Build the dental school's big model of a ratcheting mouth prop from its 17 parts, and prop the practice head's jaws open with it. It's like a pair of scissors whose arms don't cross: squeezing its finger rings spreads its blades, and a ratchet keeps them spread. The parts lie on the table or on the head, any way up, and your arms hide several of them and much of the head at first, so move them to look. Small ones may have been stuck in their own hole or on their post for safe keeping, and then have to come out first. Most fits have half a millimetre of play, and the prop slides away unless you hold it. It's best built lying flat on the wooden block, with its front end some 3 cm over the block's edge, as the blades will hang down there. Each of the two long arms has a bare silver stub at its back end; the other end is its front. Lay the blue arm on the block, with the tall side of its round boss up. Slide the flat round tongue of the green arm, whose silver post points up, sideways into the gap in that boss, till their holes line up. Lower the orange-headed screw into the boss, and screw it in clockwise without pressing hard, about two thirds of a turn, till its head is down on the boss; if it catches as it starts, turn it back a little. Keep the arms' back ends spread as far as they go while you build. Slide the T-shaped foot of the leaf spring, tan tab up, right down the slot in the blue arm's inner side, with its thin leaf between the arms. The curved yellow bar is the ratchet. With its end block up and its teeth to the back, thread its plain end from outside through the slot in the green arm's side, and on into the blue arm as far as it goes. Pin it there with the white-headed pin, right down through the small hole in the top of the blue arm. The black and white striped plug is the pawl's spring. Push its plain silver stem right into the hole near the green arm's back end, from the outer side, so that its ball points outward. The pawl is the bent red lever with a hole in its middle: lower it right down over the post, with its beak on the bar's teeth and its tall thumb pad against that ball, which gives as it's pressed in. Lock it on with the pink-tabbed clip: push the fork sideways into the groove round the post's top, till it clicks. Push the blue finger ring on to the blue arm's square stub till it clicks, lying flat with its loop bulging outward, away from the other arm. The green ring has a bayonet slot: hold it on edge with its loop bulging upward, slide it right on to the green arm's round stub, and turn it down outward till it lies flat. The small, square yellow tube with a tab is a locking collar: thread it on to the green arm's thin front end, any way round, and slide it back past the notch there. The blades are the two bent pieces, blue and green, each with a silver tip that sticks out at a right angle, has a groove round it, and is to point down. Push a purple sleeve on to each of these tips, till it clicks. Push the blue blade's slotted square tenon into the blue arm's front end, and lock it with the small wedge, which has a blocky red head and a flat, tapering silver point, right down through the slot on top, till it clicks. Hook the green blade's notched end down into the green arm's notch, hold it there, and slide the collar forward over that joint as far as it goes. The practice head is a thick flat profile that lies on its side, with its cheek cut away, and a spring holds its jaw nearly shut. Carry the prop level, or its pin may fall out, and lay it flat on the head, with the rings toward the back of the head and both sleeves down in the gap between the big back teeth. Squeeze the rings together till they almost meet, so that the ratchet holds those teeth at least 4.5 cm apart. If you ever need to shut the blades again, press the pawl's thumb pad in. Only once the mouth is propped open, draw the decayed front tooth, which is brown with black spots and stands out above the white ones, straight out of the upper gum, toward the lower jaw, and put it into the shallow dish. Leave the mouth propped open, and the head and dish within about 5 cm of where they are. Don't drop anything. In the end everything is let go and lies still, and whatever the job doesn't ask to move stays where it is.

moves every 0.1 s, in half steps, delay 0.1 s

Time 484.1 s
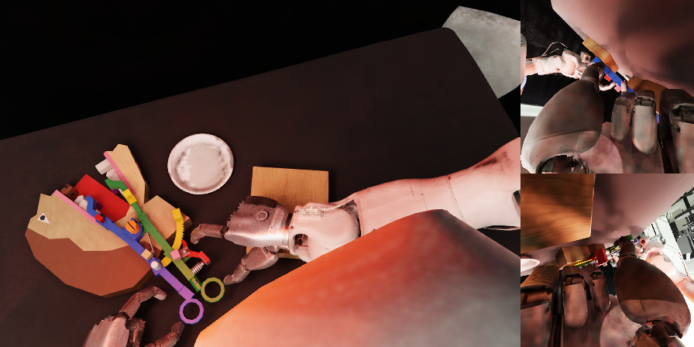C568 R483687288444579475564521426079e595617299 L461690263570555546442507581048e421609172

R503500512 L489500495
R503502512500498500500 L488492492
R504502511 L488486492
R502500510500498500500 L488484492
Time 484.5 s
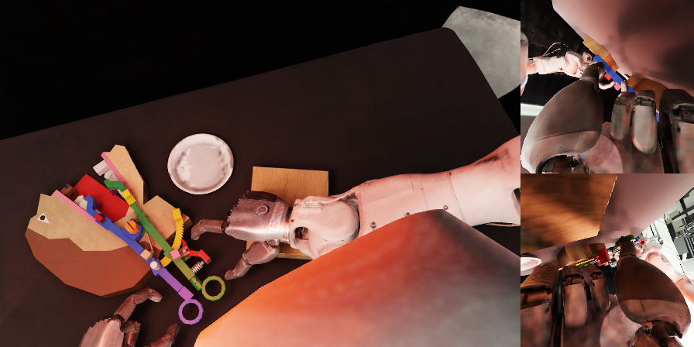C568 R483688289444579474565522427079e595617299 L460689262570554545442507581048e420607172

R501500507 L491490496
R505494509 L489486495
R510486511 L488478492
R512484512501498498500 L488478492
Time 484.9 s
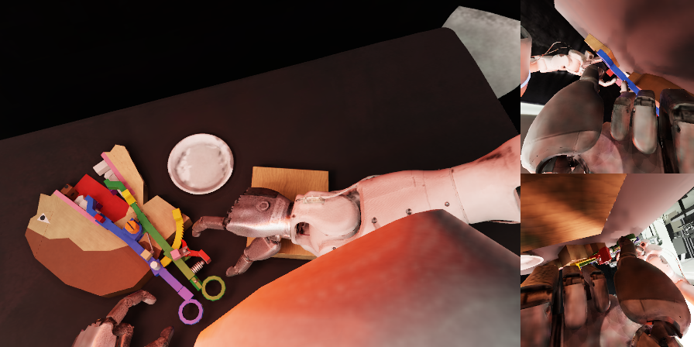C568 R484686291444579473565522428079e596616299 L458685261570554545442507581048e419603172

R507488508 L493490497
R505492504 L496498500
R504494502
R503494503
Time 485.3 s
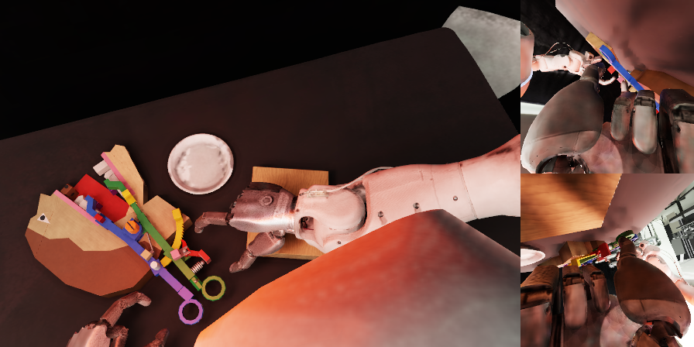C568 R485684292445579473566522428079e598614300 L457684260570555546442507581048e418600172

R503494503
R503492503
R503492503
R503494503
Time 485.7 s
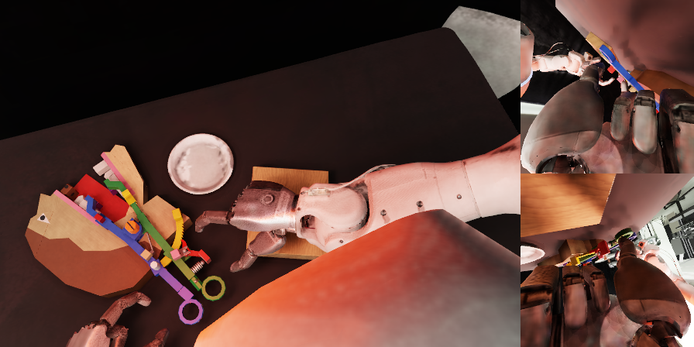C568 R486682292445579473566522428079e599613300 L457684260570555546442507581048e418600172

R505494504
R505494504
R503494503
R503494503
